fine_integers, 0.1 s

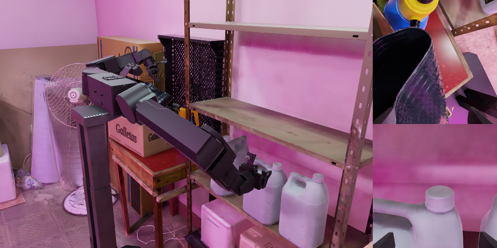R 401 -477 243, 99 12 0, 12 -99 0, 61. L 460 416 443, 18 -49 -85, -48 -80 36, 53. Camera -502 -1208 848, 55 76 -34, 81 -59 0
40148,-47733,24307,-21589,-1277,-21523,6142,46044,41637,44326,25849,-6074,4076,5294

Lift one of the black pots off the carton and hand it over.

40176,-47715,24299,-21586,-1290,-21525,6514,47390,43160,40945,25961,-5445,1502,5253
